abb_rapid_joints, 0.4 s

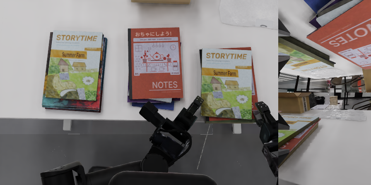R joints 25 -48 16 -95 -129 -1 6, 361 -345 55, 83 25 -50, -47 -14 -87, 36. L joints -11 7 -73 -80 109 -37 13, 362 -138 54, 73 -47 -50, 42 -27 87, 36. Camera 138 31 1152, 22 2 -98, 9 -100 0
T_ROB_R: MoveAbsJ [25.2,-48.0,15.8,-95.0,-128.9,-1.1,6.3], vmax, fine, tool0;
T_ROB_R: g_MoveTo 36.4;
T_ROB_L: MoveAbsJ [-10.8,6.7,-72.6,-79.7,108.7,-37.3,13.4], vmax, fine, tool0;
T_ROB_L: g_MoveTo 35.7;

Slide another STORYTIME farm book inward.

T_ROB_R: MoveAbsJ [25.3,-46.9,16.5,-96.6,-127.7,-2.9,5.5], vmax, fine, tool0;
T_ROB_R: g_MoveTo 36.6;
T_ROB_L: MoveAbsJ [-12.0,4.3,-74.6,-77.5,110.1,-39.2,12.8], vmax, fine, tool0;
T_ROB_L: g_MoveTo 36.3;
